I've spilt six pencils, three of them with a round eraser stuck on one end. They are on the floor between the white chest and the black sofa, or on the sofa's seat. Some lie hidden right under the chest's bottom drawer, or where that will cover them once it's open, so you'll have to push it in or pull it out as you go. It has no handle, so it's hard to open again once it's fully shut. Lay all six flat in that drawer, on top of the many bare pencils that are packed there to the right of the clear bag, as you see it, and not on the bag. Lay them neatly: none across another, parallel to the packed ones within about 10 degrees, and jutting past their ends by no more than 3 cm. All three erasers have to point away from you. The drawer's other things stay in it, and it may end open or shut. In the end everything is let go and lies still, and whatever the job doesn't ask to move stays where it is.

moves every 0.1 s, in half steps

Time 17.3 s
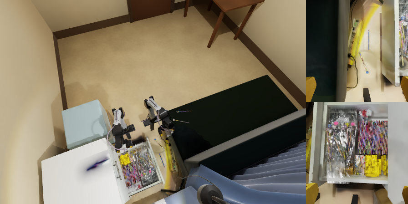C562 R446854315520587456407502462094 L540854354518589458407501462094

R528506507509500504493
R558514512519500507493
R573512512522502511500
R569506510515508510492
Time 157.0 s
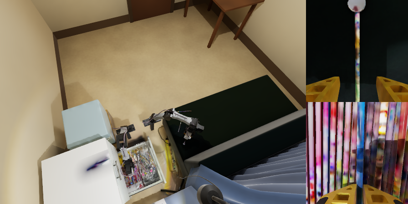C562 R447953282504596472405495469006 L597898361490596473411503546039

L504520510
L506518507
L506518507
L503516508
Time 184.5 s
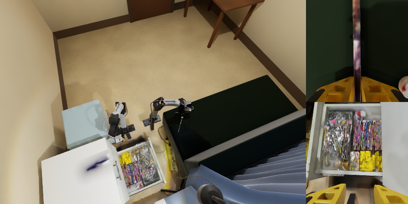C562 R437848331522582447408501462030 L591904430521598501506500400005

L475402417506514491496
L486404426505510483496
L486412437506506481496
L493428458505502483496
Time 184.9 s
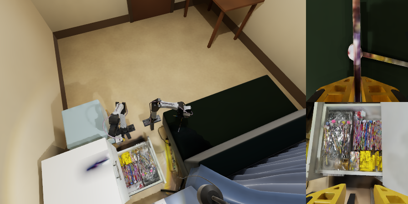C562 R437848331522582447408501462030 L583896413515599500495501400005

L489434457502502484496
L484436448504504484496
L476434435501508486496
L487436452500504483496
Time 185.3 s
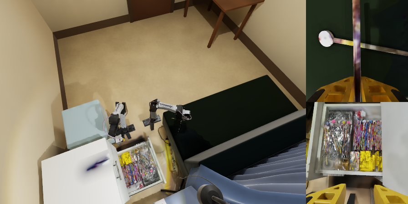C562 R437848331522582447408501462030 L577893403513599501489503401005

L486440454500502483496
L480444447500504483496
L473444433500508485496
L482446452498504484496
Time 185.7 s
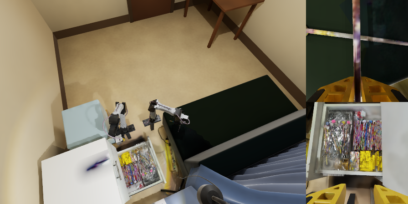C562 R437848331522582447408501462030 L571891393512599502482504402005

L482450452498502484496
L476452445498502484496
L469452432497506486496
L481452451496502483496
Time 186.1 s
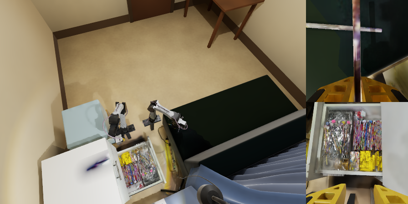C562 R437848331522582447408501462030 L565890383510599504476506403005

L482454452493502484496
L476458445495502485496
L467460431494506487496
L479464449493502486496
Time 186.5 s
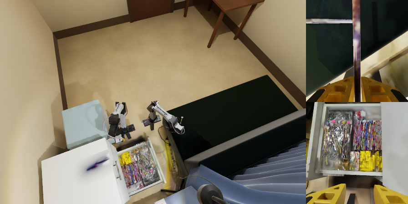C562 R437848331522582447408501462030 L559888373512599504470507405005

L479468449494502489496
L475472443495504491496
L468476429495506491496
L478476446495502491496
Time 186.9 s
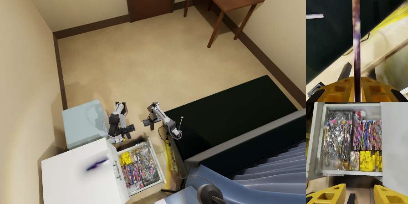C562 R437848331522582447408501462030 L552888363512599504465508407005

L478476448494502493496
L473476442492504493496
L463478430492508493496
L475478445492504493496
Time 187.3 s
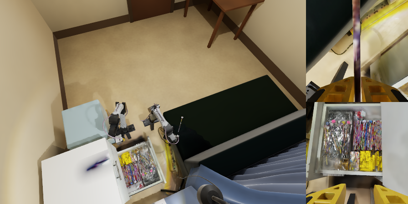C562 R437848331522582447408501462030 L546889355512599504460509409005

L475480445492504493496
L470480441492504493496
L462482429493508495496
L474480447493504495496
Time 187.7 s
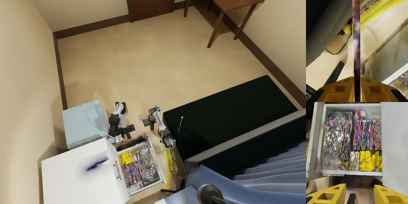C562 R437848331522582447408501462030 L538891345512599505454510412005

L474482447491504494496
L468482440490506494496
L458484427489510496496
L470484445491506496496
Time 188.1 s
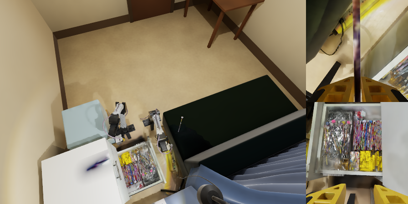C562 R437848331522582447408501462030 L531893336512599504449510415005

L470484445491506496496
L464484438488508497496
L451488429488512497496
L464488445490508498496
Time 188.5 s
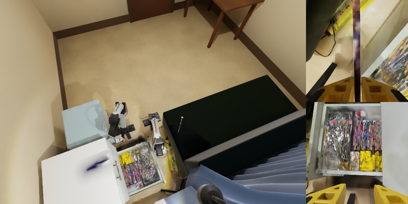C562 R437848331522582447408501462030 L524895329513599504444510418005

L464488445490508498496
L460488439487510499496
L450492431486512499496
L461490446487510499496
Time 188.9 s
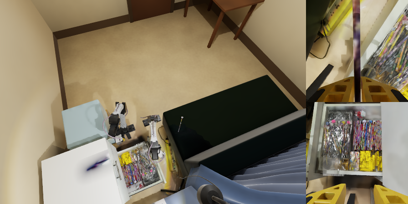C562 R437848331522582447408501462030 L515898321513599503438511422005

L460490443486508499496
L457492435485510500496
L445496427483512500496
L456494442485510500496
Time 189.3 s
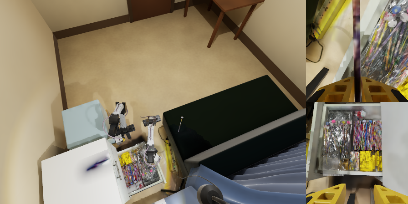C562 R437848331522582447408501462030 L508901314513599501433509426005

L458494444485510500496
L453492438484512502496
L444496430481514503496
L453494445486512503496
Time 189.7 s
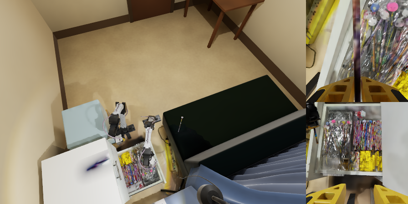C562 R437848331522582447408501462030 L500905306513599497428508431005

L450496448486512503496
L447496443483514504496
L437502436481516503496
L450496448483514504496
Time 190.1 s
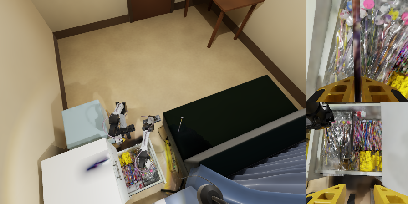C562 R437848331522582447408501462030 L489910299512599493423505437005

L449498450485514505496
L446498446483516504496
L438506439481518505496
L448502453485516505496
